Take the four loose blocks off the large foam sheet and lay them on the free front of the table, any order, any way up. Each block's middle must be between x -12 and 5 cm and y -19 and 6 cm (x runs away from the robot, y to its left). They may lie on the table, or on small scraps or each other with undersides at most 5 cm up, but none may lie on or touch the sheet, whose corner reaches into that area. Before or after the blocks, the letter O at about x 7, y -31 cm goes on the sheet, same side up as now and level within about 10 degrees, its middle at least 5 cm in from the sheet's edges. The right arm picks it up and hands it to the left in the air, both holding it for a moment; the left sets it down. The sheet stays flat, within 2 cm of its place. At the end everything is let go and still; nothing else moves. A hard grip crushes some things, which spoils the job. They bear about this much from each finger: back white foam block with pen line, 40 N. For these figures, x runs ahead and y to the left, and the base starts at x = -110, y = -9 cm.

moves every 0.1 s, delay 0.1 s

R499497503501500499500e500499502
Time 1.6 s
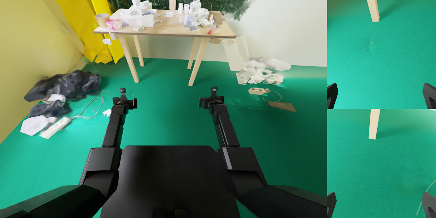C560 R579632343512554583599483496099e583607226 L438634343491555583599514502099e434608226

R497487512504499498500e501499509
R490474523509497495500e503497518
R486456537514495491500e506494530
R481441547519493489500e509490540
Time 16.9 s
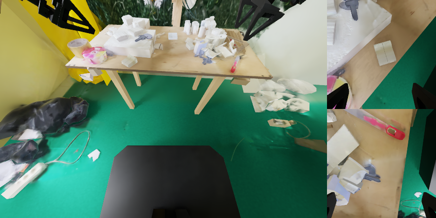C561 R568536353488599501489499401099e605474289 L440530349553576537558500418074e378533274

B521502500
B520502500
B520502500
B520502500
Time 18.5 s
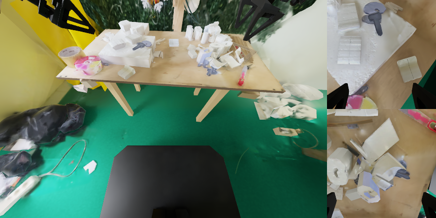C560 R572537351488599501488499401099e609476287 L443531348553576537557500418074e381534273

B521502500
B521502500
B521501500
B521501500
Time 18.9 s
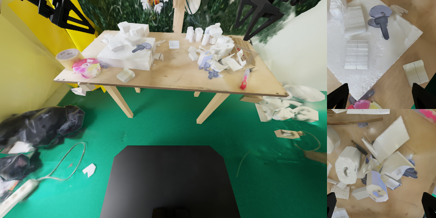C560 R569538348488599500490499401099e606476284 L441532343553576537558500419074e380535267

B521501500
B521501500
B521502500
B521502500
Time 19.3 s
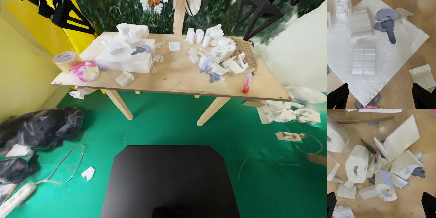C560 R567537349488599501488499401099e604476285 L439531345553576537557500418074e377534270

B520502500
B520502500
B520501500
B521501500
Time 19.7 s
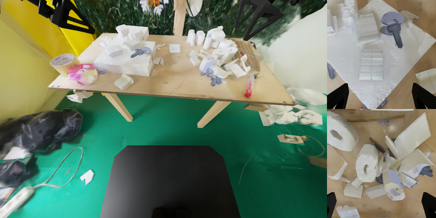C560 R572536354488599500490499400099e610474291 L444530349552576538559500419074e384533273

B521501500
B516501500
B511501500
B506501500
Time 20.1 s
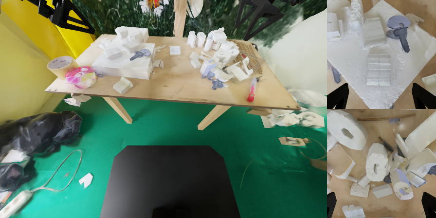C561 R565538351488599501489499401099e603476288 L437532347553576537558500418074e376534272

hold
hold
hold
L501506501499500503500
L503513501497500506500
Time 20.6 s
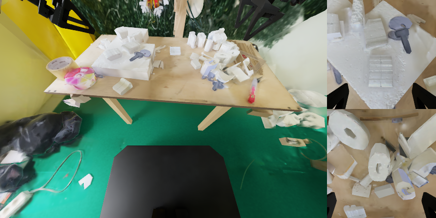C561 R565538351488599501489499401099e603476287 L437532347553577537558500418074e376534272

L505524502493499510500e500485505
L507530503491500513500e502477509
L506531504492500513500
L504531506493499510500
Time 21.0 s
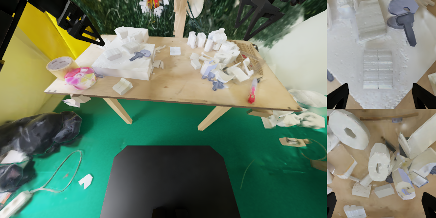C561 R565538351488599501489499401099e603476287 L439542347541586529558500418074e377530274

L508529506496499505500
L514529507498501502500e505494509
L511523505e502489505
L503517503
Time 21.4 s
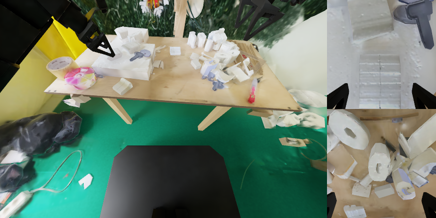C561 R565538351488599501489499401099e603476287 L443554350535590525558500419074e379529277

L500503503501499501495
L500499502501499500495
L501499501500500500492
L501499500500500500492
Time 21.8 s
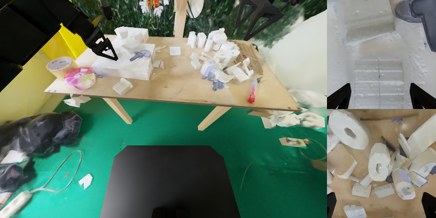C561 R565538351488599501489499401099e603476287 L443556351535591525558500419068e379527278

L500499500500500500492
L499499500500500500492
L500499500500500500492
L500499501500500500492
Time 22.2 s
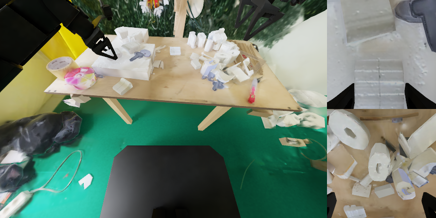C561 R565538351488599501489499401099e603476287 L443556351535591525558500419055e379527278

L500499500501500500492
L500499501500500500492
L501499500500500500492
L500499500500500500492
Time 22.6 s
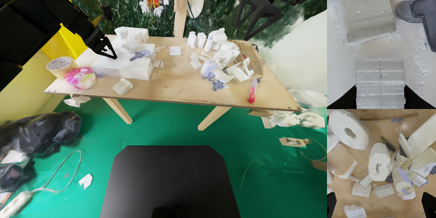C561 R565538351488599501489499401099e603476287 L443556351535591525558500419047e379527278

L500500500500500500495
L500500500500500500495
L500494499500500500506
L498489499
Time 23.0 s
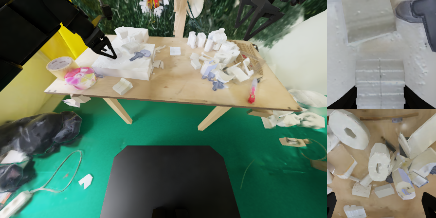C561 R565538351488599501489499401099e603476287 L443556351534591525559500419046e379526278

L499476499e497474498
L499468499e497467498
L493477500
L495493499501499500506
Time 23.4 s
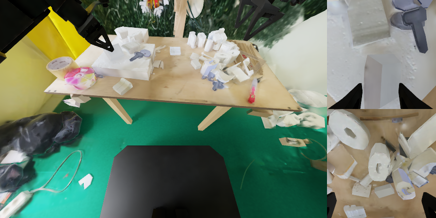C561 R565538351488599501489499401099e603476287 L444547351535590525558501418042e379519278

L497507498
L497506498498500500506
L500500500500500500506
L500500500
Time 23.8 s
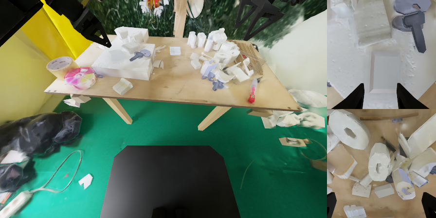C561 R565538351488599501489499401099e603476287 L443545351535590526558501419037e379518278

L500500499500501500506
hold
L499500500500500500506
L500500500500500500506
